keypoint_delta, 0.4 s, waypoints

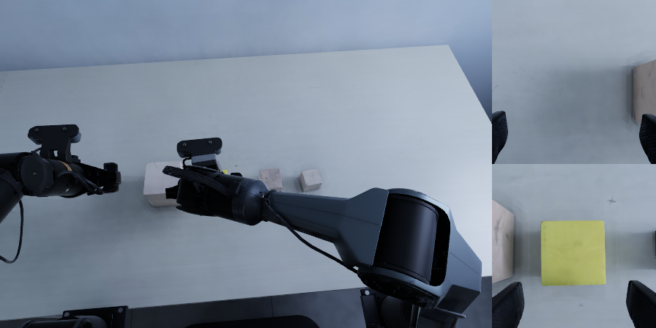R -68 595 251, -1 92 40, 100 -2 8, 78. L -313 558 254, -3 92 38, 100 0 7, 99. Camera 694, 0 89 46, 100 0 0

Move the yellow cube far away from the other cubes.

R500565530494500499503501500 L500500500504500500496500500
